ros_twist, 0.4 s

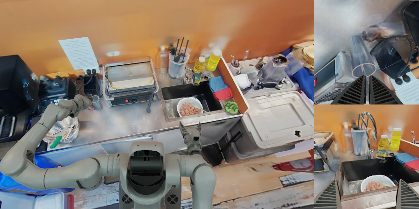R 342 -261 356, 94 -1 -35, -1 -100 0, 119. L 514 421 363, 66 -9 -75, 42 87 27, 8. Camera -161 -30 1450, 51 -1 -86, 1 -100 2

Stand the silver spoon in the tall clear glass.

right_twist: {linear: {x: 0.000, y: 0.000, z: 0.000}, angular: {x: 0.00, y: 0.00, z: 0.00}}
right_gripper: {position: 0.119}
left_twist: {linear: {x: 0.005, y: 0.001, z: -0.021}, angular: {x: 0.00, y: -0.01, z: 0.00}}
left_gripper: {position: 0.000}
